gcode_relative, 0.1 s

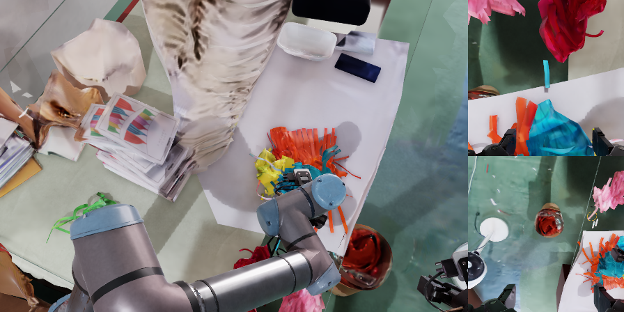R 373 -344 425, 50 -2 -87, 1 100 -1, 88. L 556 -29 83, 14 19 -97, 12 97 21, 87. Camera 87 -8 1255, 45 14 -88, 30 -95 0

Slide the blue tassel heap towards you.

T2 G91 G1 X0.0 Y0.0 Z0.0 A0.0 B0.0 C0.0 S87.4
